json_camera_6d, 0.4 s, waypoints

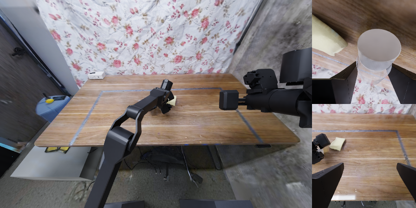R 298 -20 376, 2 -11 99, 100 -2 -3, 86. L 18 -17 702, -7 6 100, -88 46 -9, 41. Camera 541, -1 -69 -72
{"right": {"position": [0.298, -0.020, 0.376], "rotation": [-0.025, -0.994, -0.106, 0.999, -0.022, -0.026], "gripper": 0.086}, "left": {"position": [0.018, -0.017, 0.702], "rotation": [0.461, 0.887, -0.023, -0.885, 0.458, -0.089], "gripper": 0.041}}

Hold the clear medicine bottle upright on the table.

{"right": {"position": [0.298, -0.021, 0.376], "rotation": [-0.025, -0.994, -0.107, 0.999, -0.022, -0.026], "gripper": 0.086}, "left": {"position": [0.018, -0.049, 0.669], "rotation": [0.503, 0.858, 0.100, -0.864, 0.503, 0.030], "gripper": 0.022}}
